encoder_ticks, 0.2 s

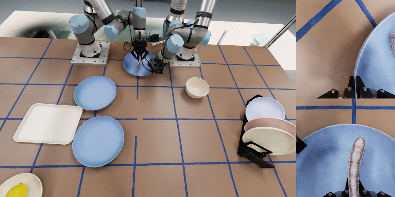R joints 155 -82 141 -159 -111 62, 136 8 51, 39 0 -92, 0 -100 0, 6. L joints -103 -86 -147 -47 72 30, 205 105 38, -24 -27 -93, -62 -70 36, 4. Camera 813 17 707, -50 6 -87, 2 100 6
3810,1112,3657,235,781,2759,6,880,1072,373,1514,2862,2393,4

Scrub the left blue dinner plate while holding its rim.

3825,1138,3619,253,779,2775,0,880,1072,373,1514,2862,2393,0
